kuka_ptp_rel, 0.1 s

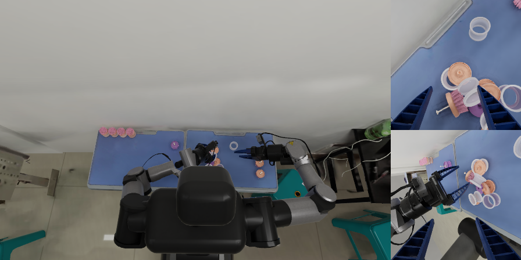R joints -13 -72 28 -82 42 -67 74, 305 -242 224, 12 84 -53, -11 -52 -85, 65. L joints -37 21 -61 -92 -163 -53 -111, 367 -90 92, 41 -46 -79, -78 -62 -4, 71. Camera 19 -4 1364, 36 0 -93, -1 -100 -1

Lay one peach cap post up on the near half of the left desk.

R: GRIP(65.9)
L: PTP_REL {A1 0.01, A2 -0.33, A3 -0.09, A4 0.32, A5 -0.26, A6 0.00, A7 -0.11}
L: GRIP(71.6)
